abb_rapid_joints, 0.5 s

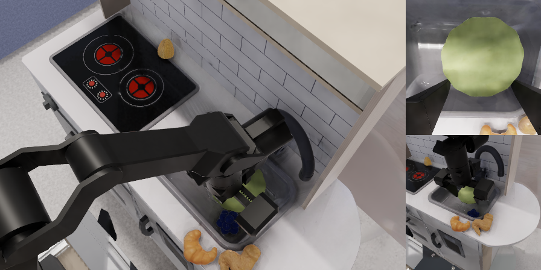R joints -9 110 69 -44 -1 -11, 356 -55 77, 11 -1 -99, 3 -100 1, 82. Camera 159 -214 795, 31 34 -89, 74 -67 0
MoveAbsJ [-9.1,109.5,69.5,-43.6,-0.7,-10.7], vmax, fine, tool0;
g_MoveTo 82.2;

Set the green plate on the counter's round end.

MoveAbsJ [-26.2,108.7,77.4,-50.4,-3.6,-20.0], vmax, fine, tool0;
g_MoveTo 76.7;
